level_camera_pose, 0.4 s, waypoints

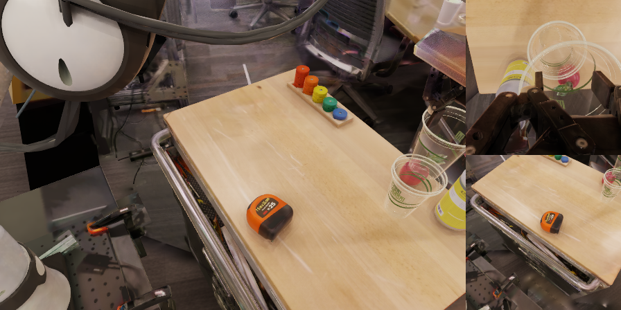R 348 376 387, 0 100 0, -47 0 88, 54. Camera 595, 0 74 67, 100 0 0
R587594347500600500453500588054

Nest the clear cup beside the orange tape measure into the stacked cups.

R588604348500600500453500588055
